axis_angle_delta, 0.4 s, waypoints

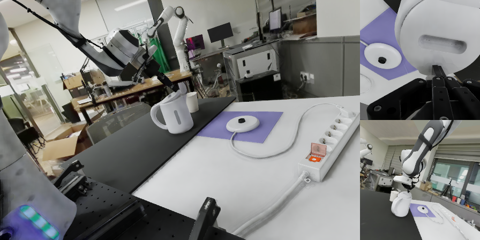R 660 158 211, 33 -40 -85, 68 73 -8, 0. Camera 5 -420 382, 69 64 -35, 57 -77 -28

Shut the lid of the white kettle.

position: -0.2 0.0 -1.7; rotation: 0.61 -0.05 -0.79 14.3; gripper: 0.0
